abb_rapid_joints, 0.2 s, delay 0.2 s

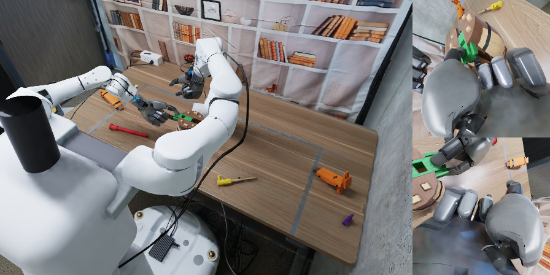R joints 26 -7 -78 -51 80 -67 6, 587 148 212, -42 81 -41, -27 32 91, 48, tips -66 -135 233, -63 -195 232, -28 -136 138, -7 -141 132, 7 -152 120. L joints 30 59 34 -107 -107 57 26, 491 76 157, 3 -100 -2, -2 2 -100, 21, tips -62 152 219, -63 183 220, -32 148 126, -15 158 120, 5 162 111. Camera -231 -439 965, 60 31 -73, 46 -89 0
T_ROB_R: MoveAbsJ [26.0,-7.3,-78.3,-51.1,79.7,-67.2,5.6], vmax, fine, tool0;
T_ROB_R: g_MoveTo 47.5;
T_ROB_R: Set_thumb [-65.6,-135.2,233.0];
T_ROB_R: Set_index [-63.1,-194.6,232.2];
T_ROB_R: Set_middle [-28.2,-136.2,137.6];
T_ROB_R: Set_ring [-6.8,-141.0,132.5];
T_ROB_R: Set_little [6.9,-152.1,120.4];
T_ROB_L: MoveAbsJ [30.5,58.6,33.7,-107.0,-106.6,57.0,25.5], vmax, fine, tool0;
T_ROB_L: g_MoveTo 20.5;
T_ROB_L: Set_thumb [-62.4,151.6,218.8];
T_ROB_L: Set_index [-63.0,183.3,219.6];
T_ROB_L: Set_middle [-31.8,148.5,125.5];
T_ROB_L: Set_ring [-15.2,157.6,120.2];
T_ROB_L: Set_little [4.6,161.8,111.1];

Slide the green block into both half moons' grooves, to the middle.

T_ROB_R: g_MoveTo 49.9;
T_ROB_R: Set_thumb [-65.4,-135.7,232.9];
T_ROB_R: Set_index [-62.8,-193.9,232.2];
T_ROB_L: MoveAbsJ [30.4,58.0,33.8,-107.2,-107.3,56.6,26.8], vmax, fine, tool0;
T_ROB_L: g_MoveTo 15.9;
T_ROB_L: Set_index [-63.1,183.6,219.7];
T_ROB_L: Set_middle [-31.8,148.4,125.6];
T_ROB_L: Set_little [4.6,161.8,111.0];
